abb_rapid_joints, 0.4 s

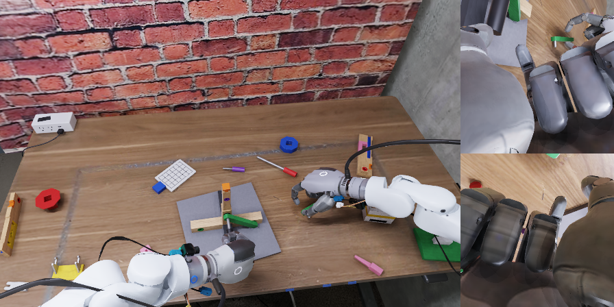R joints -46 -70 -31 -104 -22 18 15, 487 -211 64, -3 19 -98, -96 -26 -2, 23, tips -56 -149 229, -53 -178 229, -26 -147 132, -5 -150 127, 11 -158 120. L joints 38 69 50 -143 108 -30 0, 375 11 119, 86 -6 -51, -3 -100 7, 29, tips -73 149 216, -72 186 217, -34 149 119, -14 153 120, 4 157 115. Camera 41 66 873, 64 -10 -76, -15 -99 0
T_ROB_R: MoveAbsJ [-46.1,-70.4,-30.8,-104.1,-21.9,18.0,15.2], vmax, fine, tool0;
T_ROB_R: g_MoveTo 23.3;
T_ROB_R: Set_thumb [-56.0,-148.9,229.4];
T_ROB_R: Set_index [-52.9,-178.2,229.0];
T_ROB_R: Set_middle [-26.2,-147.2,132.5];
T_ROB_R: Set_ring [-5.1,-149.9,127.0];
T_ROB_R: Set_little [11.4,-158.2,120.4];
T_ROB_L: MoveAbsJ [37.9,69.2,49.7,-143.1,108.4,-29.7,-0.1], vmax, fine, tool0;
T_ROB_L: g_MoveTo 29.4;
T_ROB_L: Set_thumb [-73.3,148.5,216.5];
T_ROB_L: Set_index [-71.7,186.3,216.8];
T_ROB_L: Set_middle [-33.8,149.3,119.4];
T_ROB_L: Set_ring [-14.3,153.1,119.5];
T_ROB_L: Set_little [3.8,157.1,114.7];

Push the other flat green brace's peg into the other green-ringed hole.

T_ROB_R: MoveAbsJ [-42.1,-70.5,-32.3,-99.0,-27.1,24.0,16.4], vmax, fine, tool0;
T_ROB_R: g_MoveTo 26.0;
T_ROB_R: Set_thumb [-55.5,-149.7,229.1];
T_ROB_R: Set_index [-52.6,-177.5,228.8];
T_ROB_R: Set_ring [-5.1,-149.9,127.1];
T_ROB_L: g_MoveTo 32.1;
T_ROB_L: Set_thumb [-73.3,148.6,216.5];
T_ROB_L: Set_middle [-33.8,149.2,119.5];
T_ROB_L: Set_little [3.8,157.2,114.6];
